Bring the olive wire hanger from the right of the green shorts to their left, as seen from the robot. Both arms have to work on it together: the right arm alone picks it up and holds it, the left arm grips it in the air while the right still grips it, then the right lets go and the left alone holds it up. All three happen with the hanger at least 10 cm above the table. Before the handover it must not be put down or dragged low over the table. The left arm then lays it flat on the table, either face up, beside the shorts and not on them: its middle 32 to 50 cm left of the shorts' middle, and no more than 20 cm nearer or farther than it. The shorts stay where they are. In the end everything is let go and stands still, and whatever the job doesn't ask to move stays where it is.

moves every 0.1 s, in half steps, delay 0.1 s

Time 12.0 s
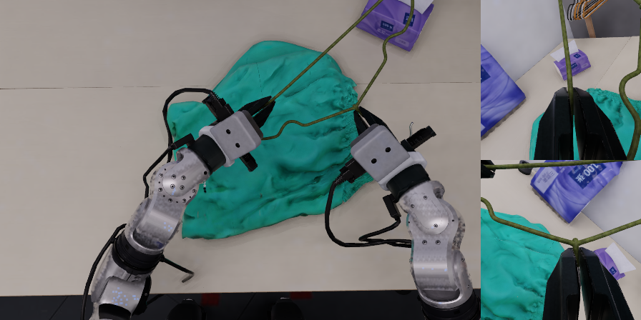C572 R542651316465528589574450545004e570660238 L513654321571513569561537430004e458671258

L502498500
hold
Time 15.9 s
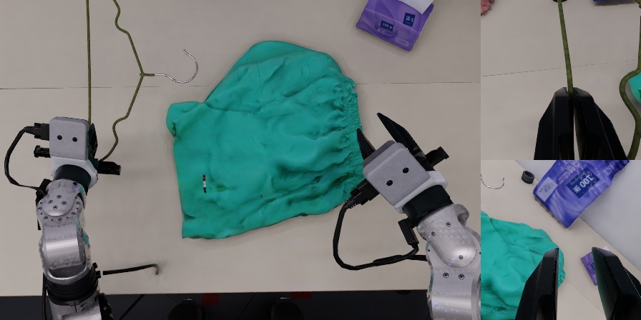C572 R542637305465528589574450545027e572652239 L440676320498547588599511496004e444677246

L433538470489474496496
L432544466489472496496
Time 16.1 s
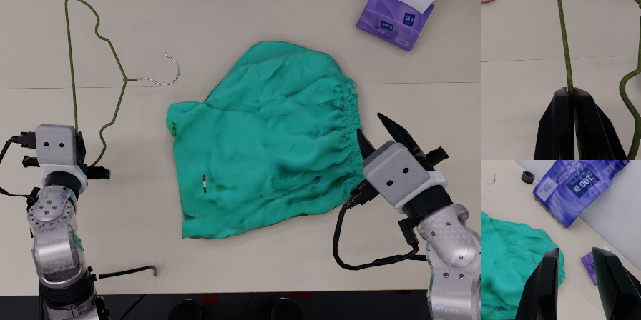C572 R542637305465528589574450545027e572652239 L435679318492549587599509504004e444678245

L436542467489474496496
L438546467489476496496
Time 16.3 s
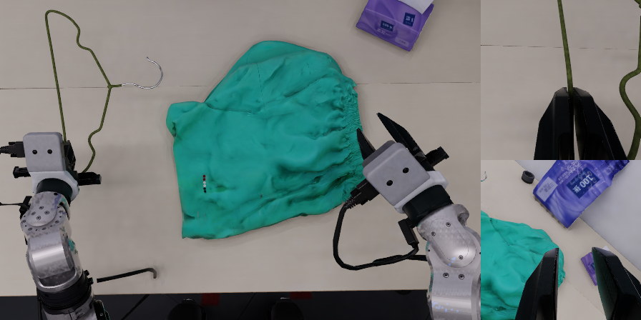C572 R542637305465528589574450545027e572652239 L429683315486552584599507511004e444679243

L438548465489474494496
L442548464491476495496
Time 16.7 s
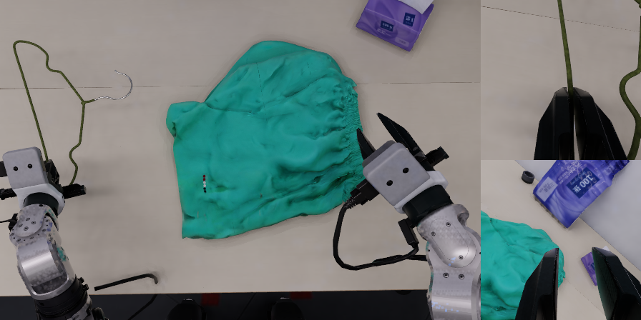C572 R542637305465528589574450545027e572652239 L420691310477558578597503525004e444681240

L453552467493480497496
L459554472493482497496
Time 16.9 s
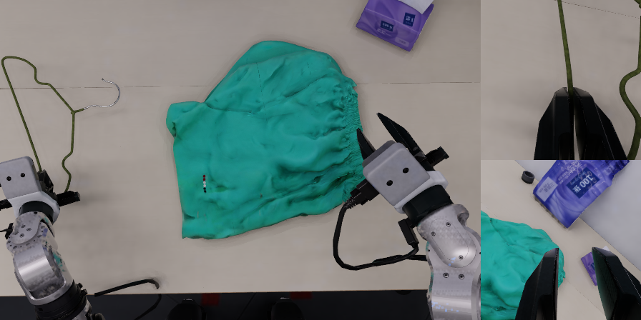C572 R542637305465528589574450545027e572652239 L416696307474560575595502532004e445682238

L468554475496486499496
L473550480496490501496
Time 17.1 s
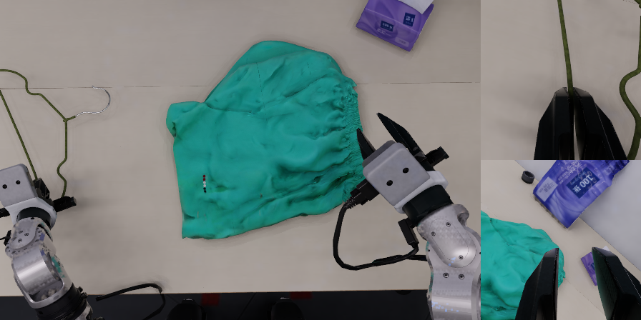C572 R542637305465528589574450545027e572652239 L413700304471562573593500537004e445683236

L477542483496492503496
L482528489496494503496
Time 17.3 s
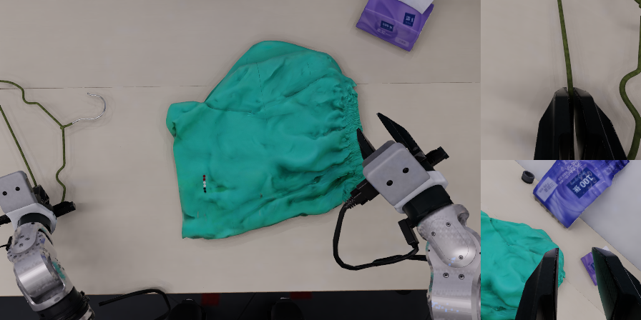C572 R542637305465528589574450545027e572652239 L411705303470563571592500540004e446684235

L488526490
L491524491
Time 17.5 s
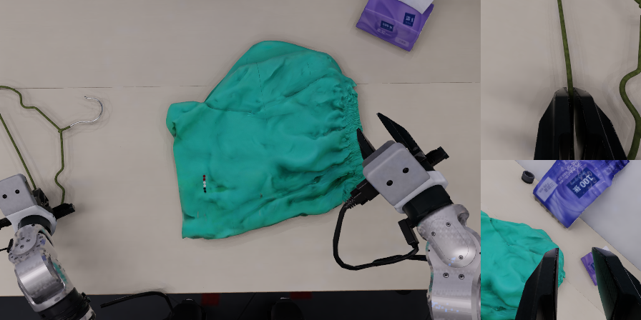C572 R542637305465528589574450545027e572652239 L410707302468563571591499541004e447685234

L495522493
L495520495
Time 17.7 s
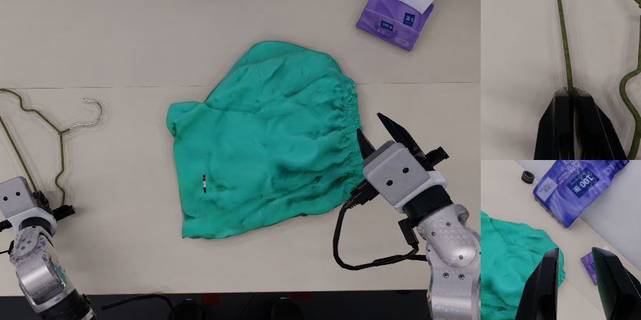C572 R542637305465528589574450545027e572652239 L409709302468564570591499542004e447685234

L495518495
L495516495
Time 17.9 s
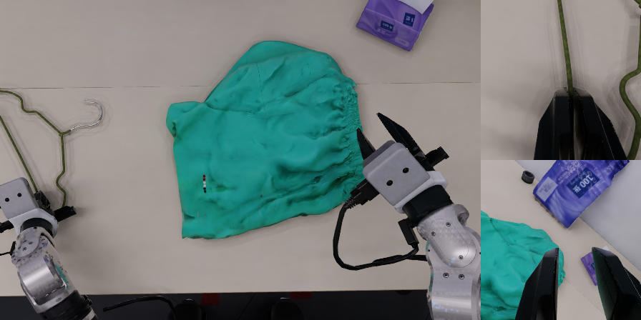C572 R542637305465528589574450545027e572652239 L409710302468564570591499542004e447685233

L495514495
L495514495
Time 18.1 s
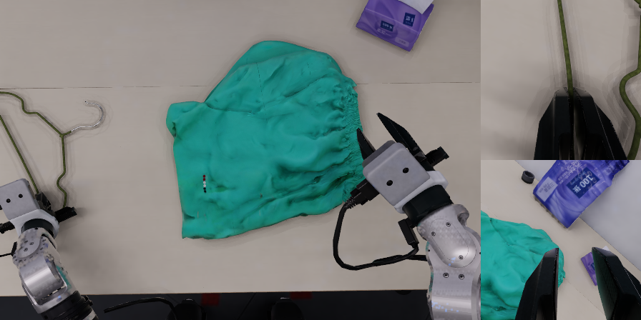C572 R542637305465528589574450545027e572652239 L409712302468564570591499542004e448685233

L497512494
L497508494
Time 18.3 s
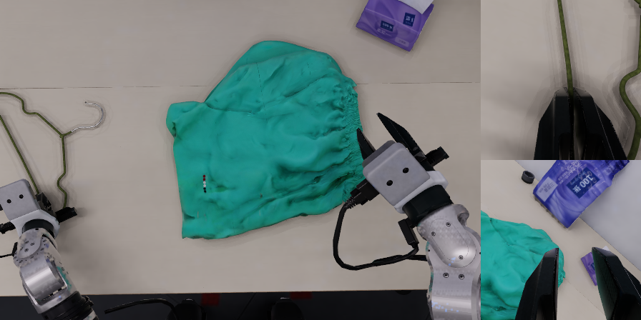C572 R542637305465528589574450545027e572652239 L409712302468563571591499542004e448685233

L499508494
L499508492
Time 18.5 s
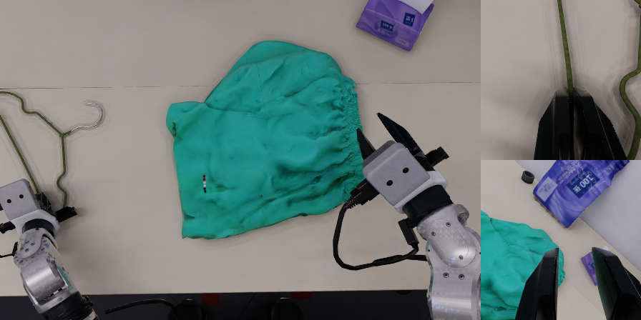C572 R542637305465528589574450545027e572652239 L409712302468563571591499542004e448685233

L499508492
L499508492
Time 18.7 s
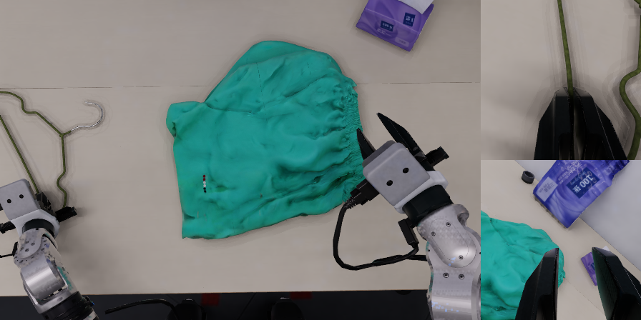C572 R542637305465528589574450545027e572652239 L409712302468563571591500542004e448685233

L499508494
L499508494
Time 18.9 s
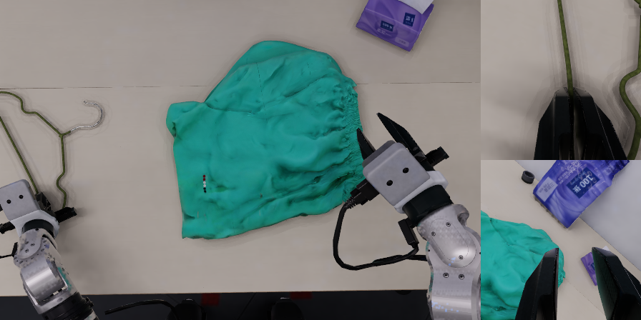C572 R542637305465528589574450545027e572652239 L409712302467562571591500542004e448685233

L499506494
L499506494
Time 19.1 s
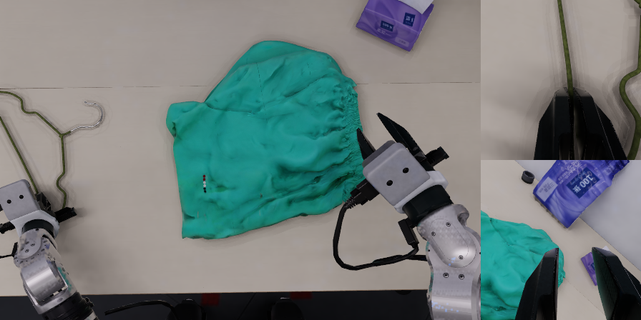C572 R542637305465528589574450545027e572652239 L409712302467562571591500541004e448685233

L499506494
L497506494
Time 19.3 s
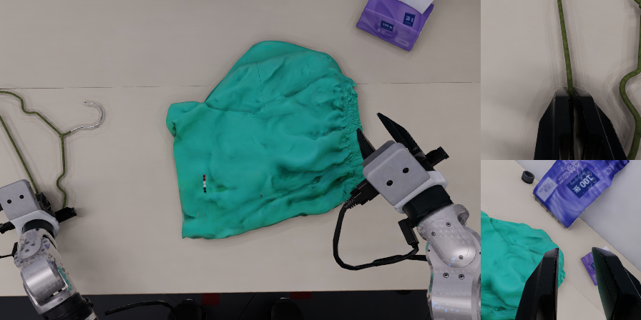C572 R542637305465528589574450545027e572652239 L409712302467562571591501541004e448685233

L499504496
L501504496
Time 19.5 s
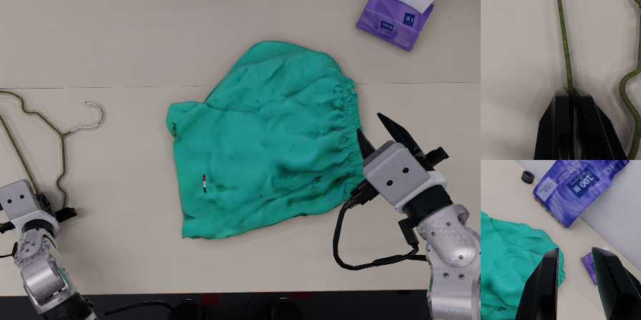C572 R542637305465528589574450545027e572652239 L409712302467562571591501541004e447685232

L499504496
L500504498
L502504498
L500504498
hold
L502504498
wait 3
L500504498500498498516
L500504498500498498516
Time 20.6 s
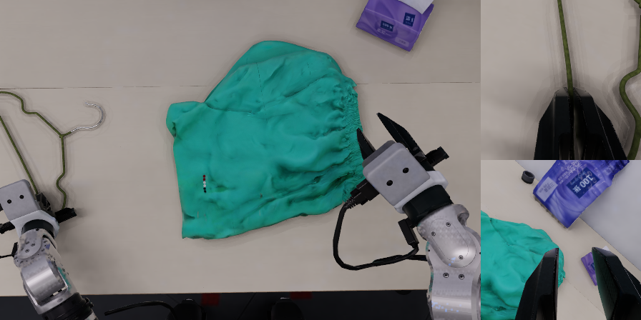C572 R542637305465528589574450545027e572652239 L408712302467562571591502541006e447685232

L502504500500500498512
L510504502
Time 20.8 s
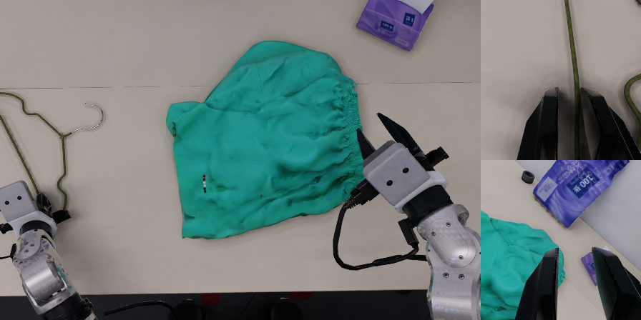C572 R542637305465528589574450545027e572652239 L407712301465562570590503543018e447685232

L511502504
L510504502
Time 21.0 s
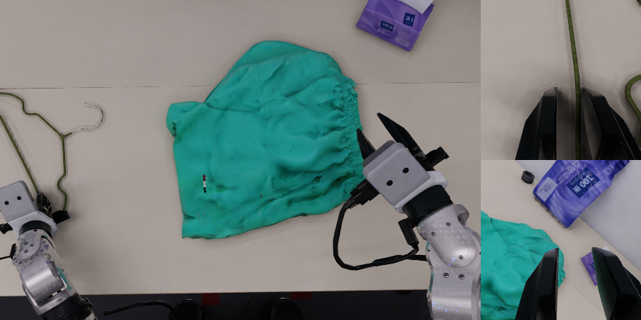C572 R542637305465528589574450545027e572652239 L407712301464562570590503543019e447685232

L510504502
L511486504
L509470503
L507432505515502504500
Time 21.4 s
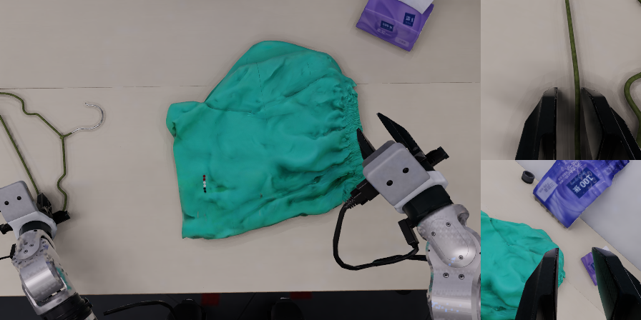C572 R542637305465528589574450545027e572652239 L407712300465564569590502543019e447685232

L504394514534502513500
L499398522537504517500
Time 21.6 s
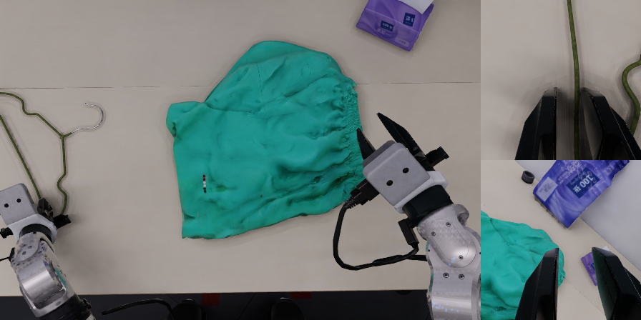C572 R542637305465528589574450545027e572652239 L408710298466565568590502543019e447686232

L497428523528504510500
L499456520517504506500
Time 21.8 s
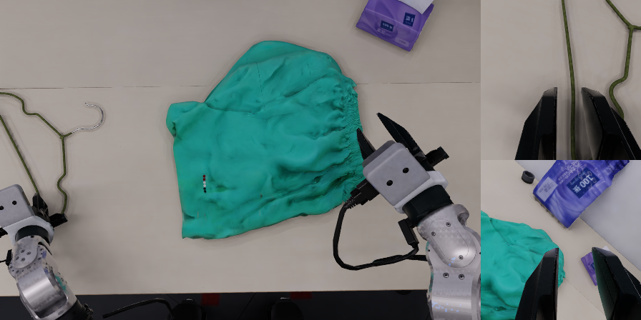C572 R542637305465528589574450545027e572652239 L408704299463559572590502544019e448686230

L499462520515502504500
L499464520515502506500
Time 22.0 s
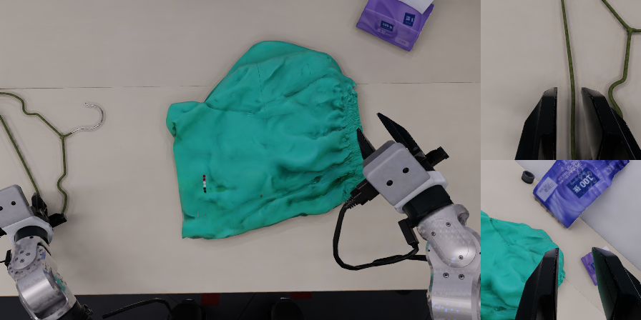C572 R542637305465528589574450545027e572652239 L408704299464558573590502543019e448686230

L499464520515504506500
L501468518513504504500
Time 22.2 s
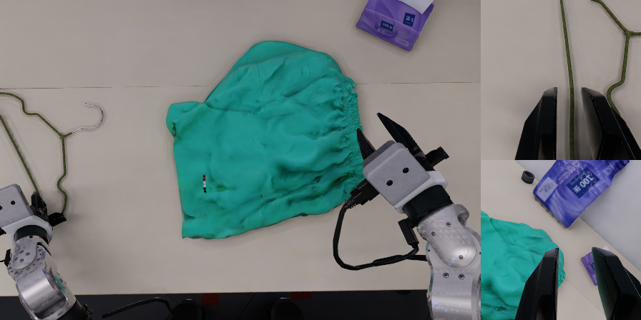C572 R542637305465528589574450545027e572652239 L408702299463556574590502543019e448686231

L502482512508502501500
L501488506
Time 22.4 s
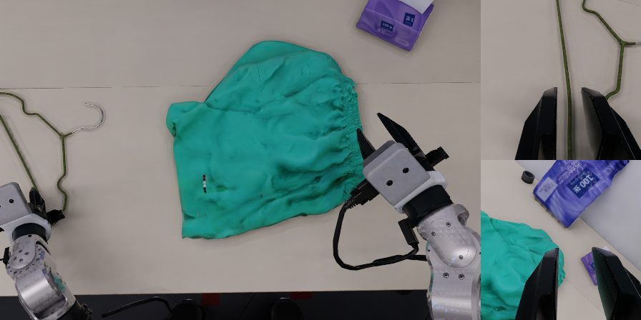C572 R542637305465528589574450545027e572652239 L408700301464554576590501543019e448686231

L498494502
hold
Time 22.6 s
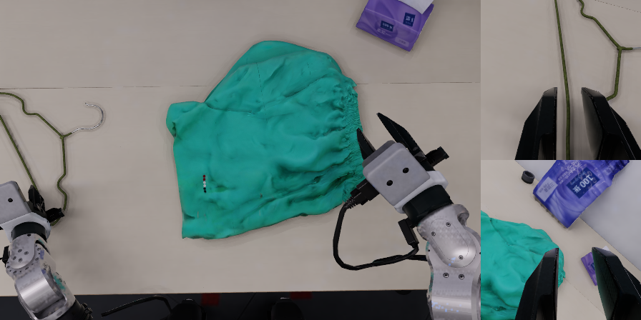C572 R542637305465528589574450545027e572652239 L408699301463553577591501543019e448686231

hold
hold
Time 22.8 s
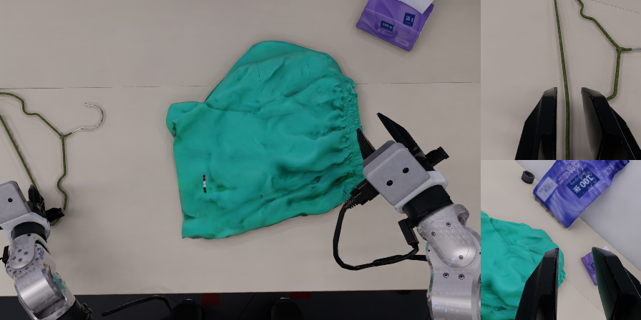C572 R542637305465528589574450545027e572652239 L408699301463552577591501542019e448686231

hold
hold
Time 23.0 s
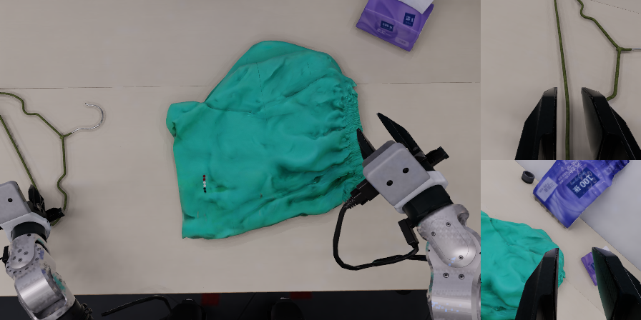C572 R542637305465528589574450545027e572652239 L408699301464552577591501542019e448686231

hold
hold
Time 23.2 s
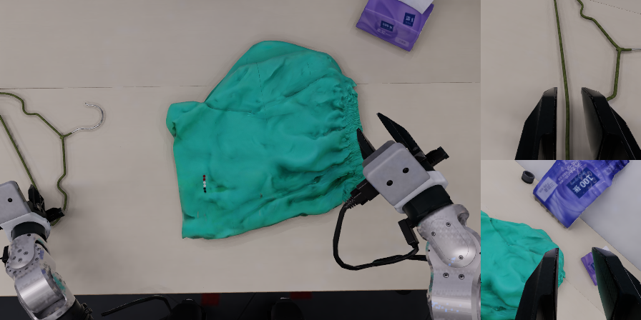C572 R542637305465528589574450545027e572652239 L408699301464552577591501542019e448686231

hold
hold
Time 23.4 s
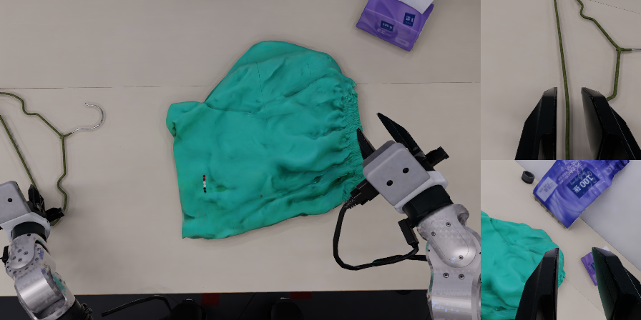C572 R542637305465528589574450545027e572652239 L408699301464552577591501542019e448686231

hold
hold
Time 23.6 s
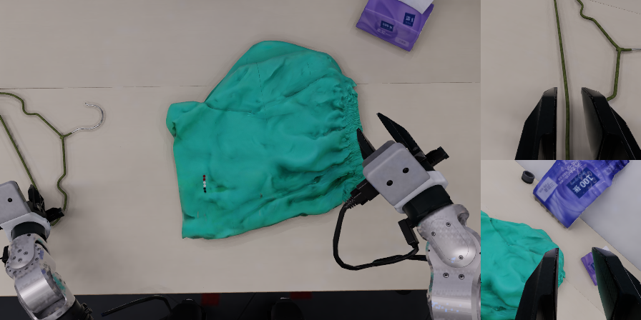C572 R542637305465528589574450545027e572652239 L408699301464552577591501542019e448686231

hold
hold
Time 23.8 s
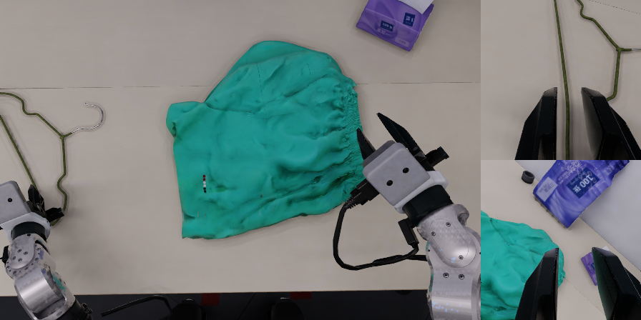C572 R542637305465528589574450545027e572652239 L408699301464552577591501542019e448686231

done
